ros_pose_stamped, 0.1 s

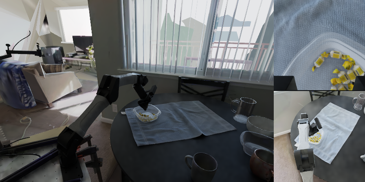R 537 181 66, 42 -33 -85, -78 -60 -15, 26. Camera 7 -527 587, 50 77 -40, 84 -54 0
pose: {position: {x: 0.5374, y: 0.1814, z: 0.0660}, orientation: {x: 0.853, y: -0.442, z: 0.272, w: 0.053}}
gripper: {position: 0.0257}

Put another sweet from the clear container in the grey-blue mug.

pose: {position: {x: 0.5341, y: 0.1813, z: 0.0393}, orientation: {x: 0.857, y: -0.439, z: 0.260, w: 0.068}}
gripper: {position: 0.0251}
